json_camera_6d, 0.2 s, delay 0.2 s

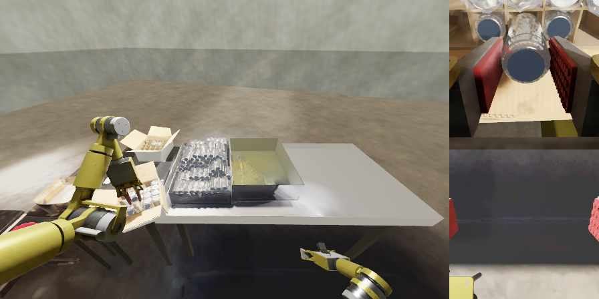R 420 497 746, 0 37 93, 100 0 -1, 83. L -407 226 693, 7 89 45, 90 -25 35, 32. Base. Camera 760, 0 -81 -58
{"right": {"position": [0.420, 0.497, 0.746], "rotation": [0.005, -0.928, 0.373, 1.000, 0.003, -0.006], "gripper": 0.083}, "left": {"position": [-0.407, 0.226, 0.693], "rotation": [-0.421, -0.382, 0.822, 0.904, -0.247, 0.348], "gripper": 0.032}, "base": [0.000, 0.000, 0.000]}

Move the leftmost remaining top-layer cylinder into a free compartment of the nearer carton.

{"right": {"position": [0.420, 0.497, 0.746], "rotation": [0.005, -0.928, 0.373, 1.000, 0.004, -0.005], "gripper": 0.083}, "left": {"position": [-0.407, 0.234, 0.700], "rotation": [-0.422, -0.384, 0.821, 0.904, -0.249, 0.348], "gripper": 0.000}, "base": [0.000, 0.000, 0.000]}
